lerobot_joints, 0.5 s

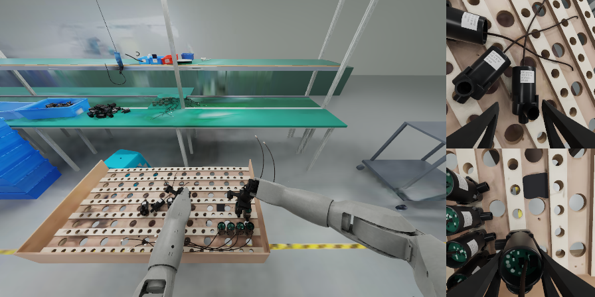R joints -54 -29 88 70 -17 -33 44, 595 -40 120, 2 30 -95, 100 -8 0, 44. L joints 14 5 0 -67 64 13 -54, 665 335 89, 44 33 -84, 86 -43 28, 57. Torso joints -195. Base. Camera 157 59 927, 77 0 -64, 0 -100 0
{"right_j1.pos": -53.9, "right_j2.pos": -29.2, "right_j3.pos": 87.6, "right_j4.pos": 69.9, "right_j5.pos": -17.4, "right_j6.pos": -33.0, "right_j7.pos": 43.7, "right_grip.pos": 49, "left_j1.pos": 14.4, "left_j2.pos": 5.2, "left_j3.pos": -0.3, "left_j4.pos": -66.7, "left_j5.pos": 63.8, "left_j6.pos": 12.9, "left_j7.pos": -54.0, "left_grip.pos": 63, "t1.pos": -194.8, "forward.pos": 0.0, "left.pos": 0.0, "turn_left.pos": 0.0}

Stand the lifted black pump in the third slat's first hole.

{"right_j1.pos": -54.3, "right_j2.pos": -29.2, "right_j3.pos": 88.8, "right_j4.pos": 69.8, "right_j5.pos": -18.2, "right_j6.pos": -32.7, "right_j7.pos": 43.7, "right_grip.pos": 37, "left_j1.pos": 14.5, "left_j2.pos": 4.5, "left_j3.pos": 0.6, "left_j4.pos": -66.7, "left_j5.pos": 62.9, "left_j6.pos": 13.4, "left_j7.pos": -53.9, "left_grip.pos": 64, "t1.pos": -194.8, "forward.pos": 0.0, "left.pos": 0.1, "turn_left.pos": 0.0}
